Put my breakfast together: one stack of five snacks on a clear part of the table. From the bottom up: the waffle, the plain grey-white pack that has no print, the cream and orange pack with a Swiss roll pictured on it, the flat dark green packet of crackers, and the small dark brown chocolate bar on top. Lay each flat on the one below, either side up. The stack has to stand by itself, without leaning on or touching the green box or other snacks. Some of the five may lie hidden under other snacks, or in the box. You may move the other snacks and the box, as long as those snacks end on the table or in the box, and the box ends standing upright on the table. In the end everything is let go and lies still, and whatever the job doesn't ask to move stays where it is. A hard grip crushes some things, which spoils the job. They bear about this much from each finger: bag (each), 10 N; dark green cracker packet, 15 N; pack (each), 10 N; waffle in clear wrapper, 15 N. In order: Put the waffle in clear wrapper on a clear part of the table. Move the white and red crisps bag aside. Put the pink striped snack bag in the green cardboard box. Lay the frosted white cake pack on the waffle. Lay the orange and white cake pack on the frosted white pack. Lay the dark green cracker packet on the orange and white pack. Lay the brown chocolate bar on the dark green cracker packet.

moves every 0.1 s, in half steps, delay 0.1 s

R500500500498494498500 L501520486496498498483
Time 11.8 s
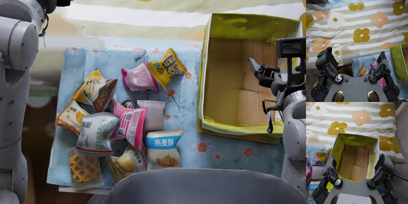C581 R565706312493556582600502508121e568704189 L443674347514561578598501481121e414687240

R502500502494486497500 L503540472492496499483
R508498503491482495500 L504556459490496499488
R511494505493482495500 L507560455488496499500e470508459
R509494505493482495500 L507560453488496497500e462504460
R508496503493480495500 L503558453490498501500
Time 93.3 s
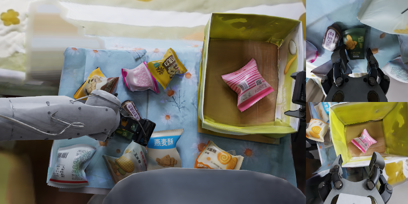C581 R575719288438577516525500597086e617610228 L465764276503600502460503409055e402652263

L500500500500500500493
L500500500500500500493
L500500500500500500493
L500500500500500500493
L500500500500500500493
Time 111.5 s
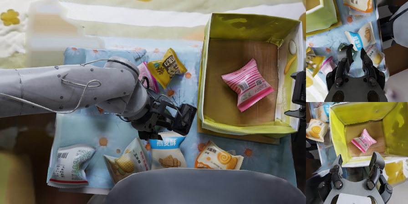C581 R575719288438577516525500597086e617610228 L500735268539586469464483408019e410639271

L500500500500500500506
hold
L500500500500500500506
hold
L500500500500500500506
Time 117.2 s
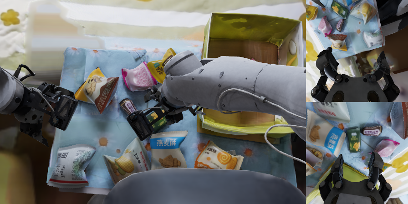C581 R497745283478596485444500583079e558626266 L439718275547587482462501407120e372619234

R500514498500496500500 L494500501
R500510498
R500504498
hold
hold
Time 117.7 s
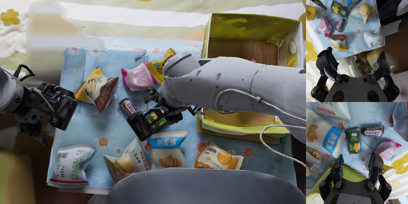C581 R497747282478596485442500582079e558628267 L439718275546587482462501408120e373615236

hold
hold
hold
hold
R500512496500500498490
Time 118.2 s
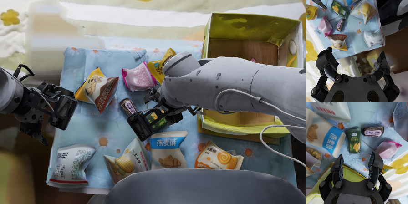C581 R497747282478596485442500582079e557628267 L439718275546587482462501408120e373615237

R501526494500500498490
R501540492500498498493
R499544490
R497530492
R497526494
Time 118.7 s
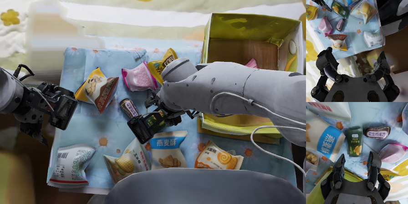C581 R497755281479597485442500581069e556633267 L439718275546587482462501408120e373615237

R496524498
R495526494
R498516496
R498512498
R498512500
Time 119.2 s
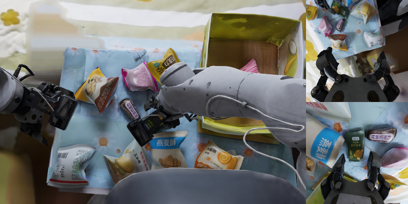C581 R497760280479597485442501581069e554638267 L439718275546587482462501408120e373615237

R496514498
R498516498
R496516498e504520498
R498512498e506518497
R498504498
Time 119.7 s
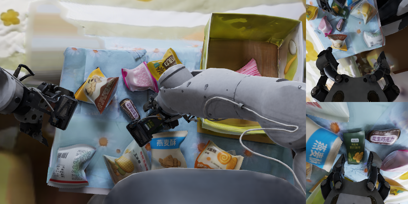C581 R496763280479597485441500581069e553641266 L439718275546587482462501408120e373615237

hold
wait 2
R502500502500500500495
R500500500500500500495
R500500500500500500493
R500500498500500500493
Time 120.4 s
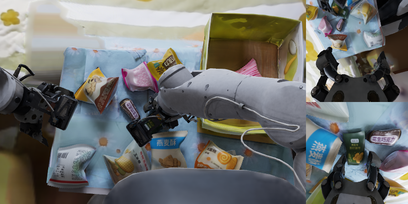C581 R496764280479597485441500581064e554642266 L439718275546587482462501408120e373615237

R500500498500500500493
R500500500500500500493
R500500500500500500493
R500500500500500500493
R500500500500500500493
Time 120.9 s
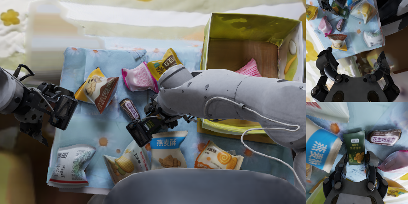C581 R496764280479597485441500581052e554642266 L439718275546587482462501408120e373615237

R500500500500500500493
R500500500500500500493
R500500500500500500493
R500500500500500500493
R500500500500500500495
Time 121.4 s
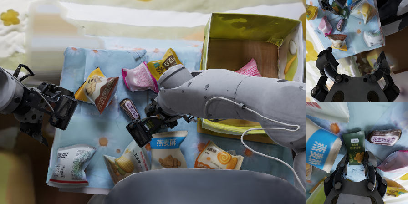C581 R496764280479597485441500581046e554642266 L439718275546587482462501408120e373615237

R500500500500500500495
R500492502500500500506
R498484502
R498472504
R499464506
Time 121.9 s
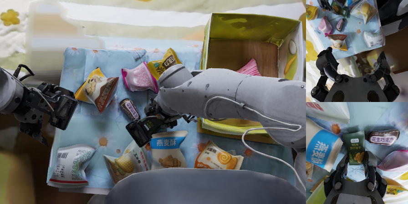C581 R496763279479597484442501581046e554641266 L439718275546587482462501408120e373615237

R501452508
R499444508
R499438510
R499436510
R501460508e518478500
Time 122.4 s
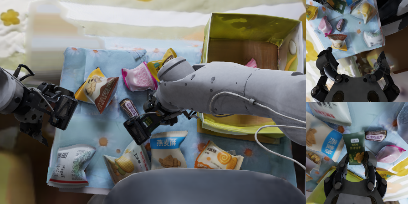C581 R495750280479597484442501581046e557632267 L439718275546587482462501408120e373615237

R501484506e514498501
hold
hold
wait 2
R500476496
R499454494
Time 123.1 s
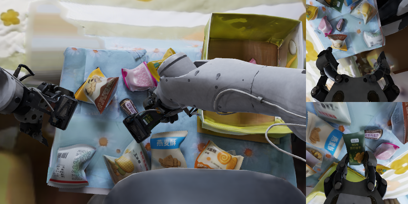C581 R495746281479597485442500581046e559629267 L439718275546587482462501408120e373615237

R505422489502496502500
R512404481502494502500
R536412464502494502500
R557432454502496502500e579442471
R567462453502496502500e584466473
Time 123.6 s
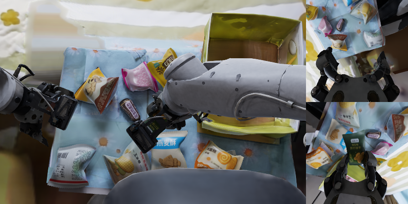C581 R500728274479597484438500579046e567615263 L439718275546587482462501408120e373615237

R560480457
R558490460
R560494461500498502500
R560498461
R558498460
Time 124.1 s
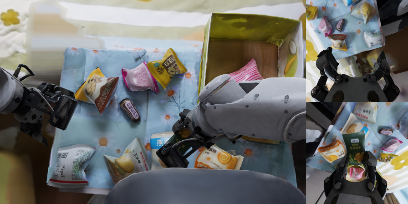C581 R515724263479596484436498577046e584609257 L439718275546587482462501408120e373615237

R558498460500498502500e569504465
R560498459e572508458
R558498458
R556500460500500502500
R551502466
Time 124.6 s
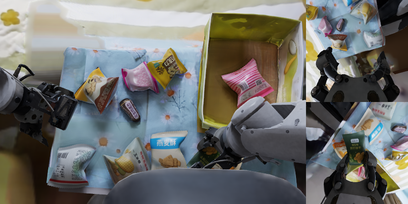C581 R529725252478596484434497575046e599610248 L439718275546587482462501408120e373615237

R543504469498500502500
R532502477
R519512486
R511518493
R507522493e510522499
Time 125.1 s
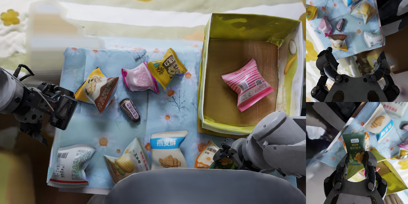C581 R538726247477596484433497575046e607611242 L439718275546587482462501408120e373615237

R506518495e510520499
R502514498
R500514500
R500516502
R500516502
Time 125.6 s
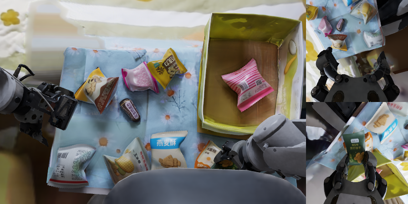C581 R539730246477596483434497575046e608614242 L439718275546587482462501408120e373615237

R500512502
R500506500
hold
hold
hold
R498500500500498500520
